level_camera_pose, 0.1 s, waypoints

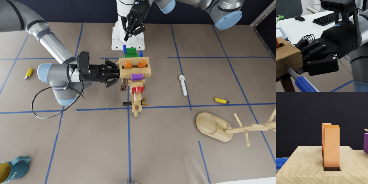R -41 447 295, 98 14 12, 10 10 -99, 15. L -37 397 461, -43 50 -75, -87 0 50, 0. Camera 703, 4 91 41, 100 -5 0
R490612324598514512510510401015 L491599365457550425413500550000

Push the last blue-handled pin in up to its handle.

R490611324598514513512510401000 L490600362457550425413500549000
